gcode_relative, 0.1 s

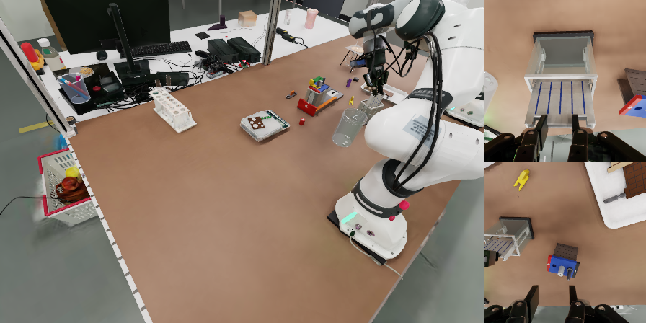R 285 -209 271, -38 28 -88, -30 -94 -17, 39. L 283 -7 154, -61 19 -77, -27 -96 -3, 32. Camera 4 1103 672, 47 -47 -75, -64 -76 8

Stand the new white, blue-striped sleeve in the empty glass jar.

T1 G91 G1 X0.0 Y0.0 Z0.0 A0.0 B0.0 C0.0 S39.8
T2 G91 G1 X0.0 Y0.0 Z-2.8 A0.0 B0.0 C0.0 S0.0
